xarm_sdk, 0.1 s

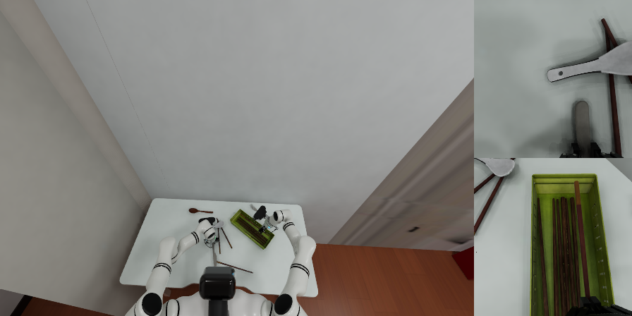R 472 -212 75, 18 23 -96, 78 -63 0, 4. L 410 103 12, 18 2 -98, 15 -99 0, 15. Camera -73 -64 1306, 70 1 -72, 1 -100 0
right.set_servo_cartesian([472.0, -211.9, 75.2, 179.9, -16.9, 51.1])
right.set_gripper_position(59)
left.set_servo_cartesian([410.4, 103.5, 11.7, 179.9, -10.2, 8.7])
left.set_gripper_position(210)

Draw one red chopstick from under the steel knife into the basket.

right.set_servo_cartesian([473.6, -210.7, 74.6, 179.9, -17.3, 50.7])
right.set_gripper_position(0)
left.set_gripper_position(93)
